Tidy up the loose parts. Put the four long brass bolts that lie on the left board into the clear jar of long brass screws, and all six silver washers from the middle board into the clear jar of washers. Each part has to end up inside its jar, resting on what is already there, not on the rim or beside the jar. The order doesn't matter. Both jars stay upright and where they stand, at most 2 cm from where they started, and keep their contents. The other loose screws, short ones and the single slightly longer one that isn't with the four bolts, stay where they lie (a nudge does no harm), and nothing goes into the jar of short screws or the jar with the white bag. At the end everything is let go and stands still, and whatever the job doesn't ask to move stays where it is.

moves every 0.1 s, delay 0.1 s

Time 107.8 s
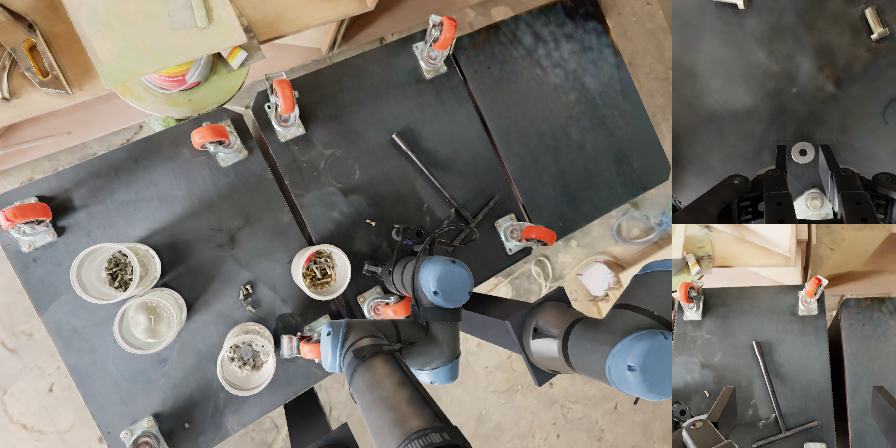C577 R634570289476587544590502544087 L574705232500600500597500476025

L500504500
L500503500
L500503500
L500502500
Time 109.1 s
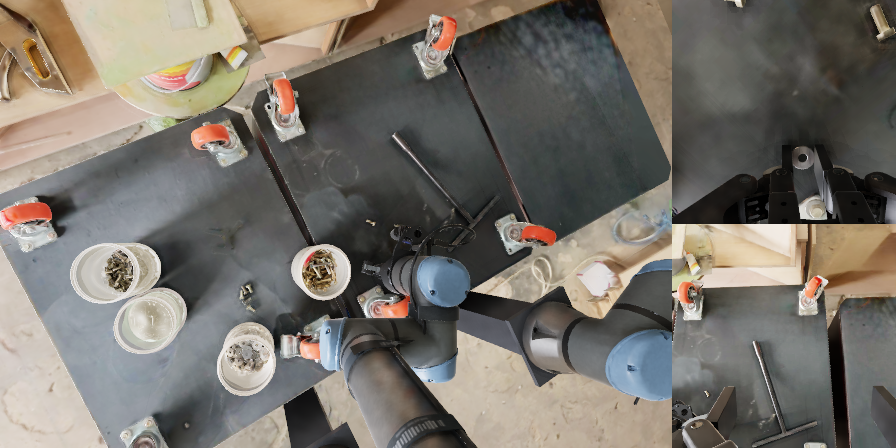C577 R634570289476587544590502544087 L574707232500600500597500476018

L496461496500500500483
L493450490
L485442480
L480444474
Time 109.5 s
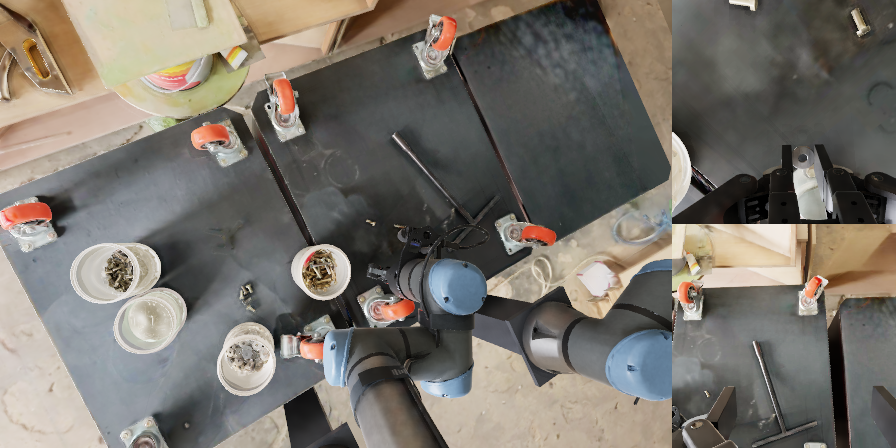C577 R634570289476587544590502544087 L573693230500600499597499476018

L473449466
L471452463
L468458458
L467460457
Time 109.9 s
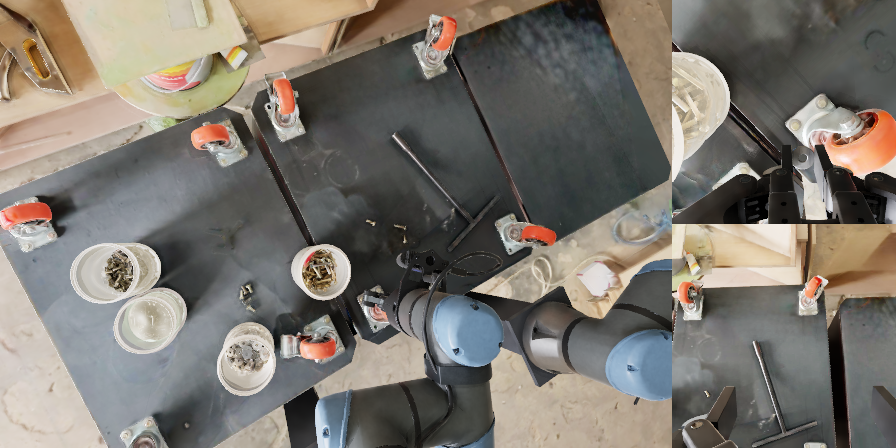C577 R634570289476587544590502544087 L565676220500600499597499476018

L466463455
L466462456
L478477471
L491490488
